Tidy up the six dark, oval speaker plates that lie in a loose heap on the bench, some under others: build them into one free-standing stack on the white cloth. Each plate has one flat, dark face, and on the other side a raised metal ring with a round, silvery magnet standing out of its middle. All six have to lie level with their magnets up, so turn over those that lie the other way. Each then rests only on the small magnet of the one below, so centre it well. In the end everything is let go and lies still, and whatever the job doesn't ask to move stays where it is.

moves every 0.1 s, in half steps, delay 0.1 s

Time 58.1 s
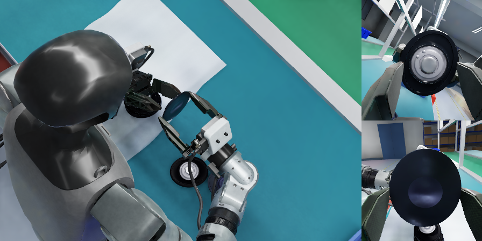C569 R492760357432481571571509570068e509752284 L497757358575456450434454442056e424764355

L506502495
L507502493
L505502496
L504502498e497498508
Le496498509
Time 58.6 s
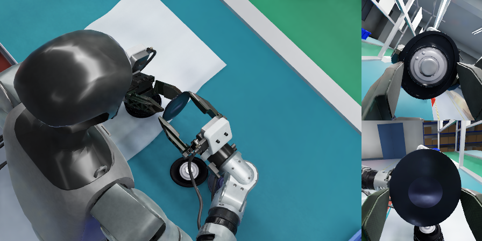C569 R492760357432481571571509570068e509752284 L497757357575455451433453442056e424764355

hold
hold
L500502500500500500473
L500502500500500500473
L500502500500500500483
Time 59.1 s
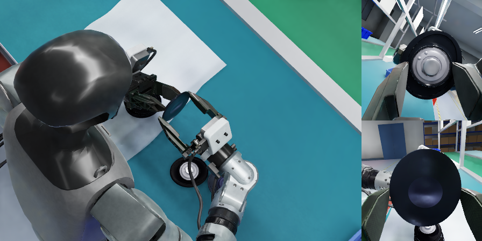C569 R492760356432481570570509571068e509752284 L498757357575456451434453441045e424764356

L498500499500500500485
L498500499500500500485
L498500499500500500485
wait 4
R500502500500502500514
R500502500500502500514
R500500500501500498511
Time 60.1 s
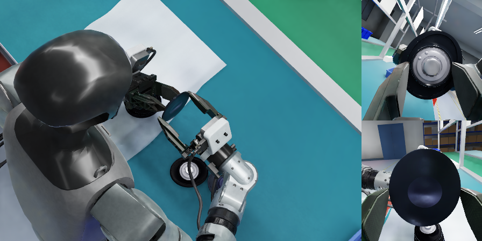C569 R492761357433481571571510570074e509752284 L498757357575456451434453441044e424764356

hold
hold
hold
hold
R508502491498500496500 L502506504505500506490
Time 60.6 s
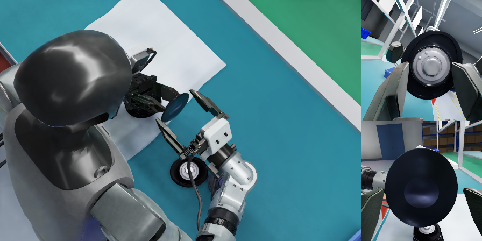C569 R492760357433481571571509570081e509752284 L498757357575456450434453442044e424764356

R517506483493500493500 L501510506512500511490
R521508476491498489500 L500514507515500513490
R521508473490498490500 L502514508515498513490
R518506478493498493500 L502512508513498514490
R515512479489498488500 L502514508516498516490
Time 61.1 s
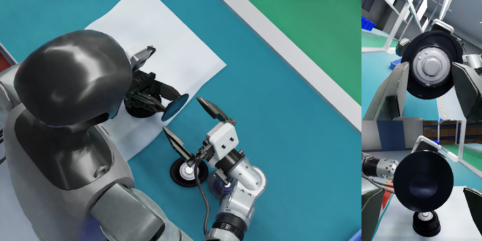C569 R496762353431489571571508570081e511750281 L498759358578465447437453438044e422763358

R514520480486498485500 L500518510521498519490
R513528477480496479500 L499522512522498520490
R506518487487498486500 L499514509516498516490
R505522489487498484495 L500516510516496516490
R502526489484498481495 L499518512519496518490
